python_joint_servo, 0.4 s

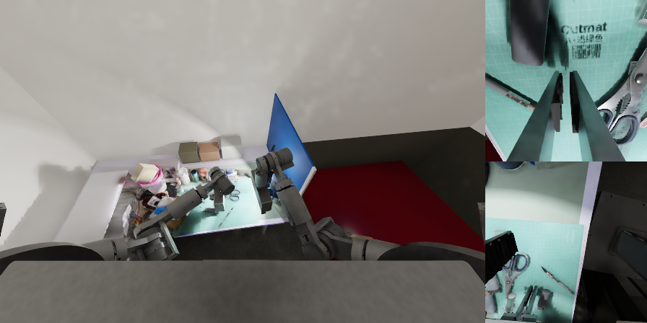R joints 127 -111 -93 -72 -27 115 100, 425 -90 153, 2 -7 -100, -98 -22 0, 96. L joints 55 105 -56 -54 -4 97 -148, 476 115 30, 0 0 -100, 100 9 0, 6. Torso joints 153. Base. Camera 62 -1 898, 64 0 -77, 0 -100 0
right.servo_j([2.216, -1.933, -1.629, -1.255, -0.470, 2.003, 1.745])
right.gripper.move(0.096)
left.servo_j([0.959, 1.833, -0.974, -0.946, -0.069, 1.695, -2.589])
left.gripper.move(0.006)
torso.move(0.153)
base.move(0.000, 0.000, 0.000)

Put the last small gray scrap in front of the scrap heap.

left.servo_j([0.965, 1.831, -0.970, -0.907, -0.069, 1.652, -2.590])
